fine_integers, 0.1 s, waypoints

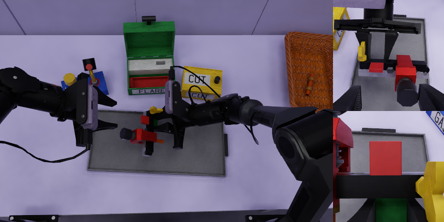R 286 -5 88, 2 82 -56, 100 0 3, 26. L 257 98 222, 9 -74 -67, -100 -7 -5, 50. Camera -4 -6 855, 39 -4 -92, -1 -100 4
28621,-453,8806,-16338,-16526,-8892,2596,25743,9805,22242,17924,-17045,8511,5026

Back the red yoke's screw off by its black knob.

28875,-100,9991,-16031,-16245,-9135,60,24545,9834,19781,17100,-17243,8027,5018
